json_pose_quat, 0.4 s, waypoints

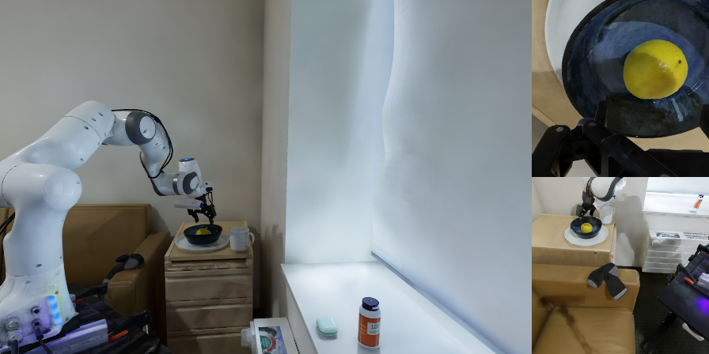R 749 258 62, 35 8 -93, -24 97 0, 84. Camera -213 -853 482, 79 60 -13, 61 -79 1
{"arm": {"position": [0.749, 0.258, 0.062], "rotation": [0.182, -0.119, 0.976, 0.021], "gripper": 0.084}}

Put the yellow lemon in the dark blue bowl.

{"arm": {"position": [0.706, 0.245, 0.122], "rotation": [0.172, -0.126, 0.977, 0.023]}}
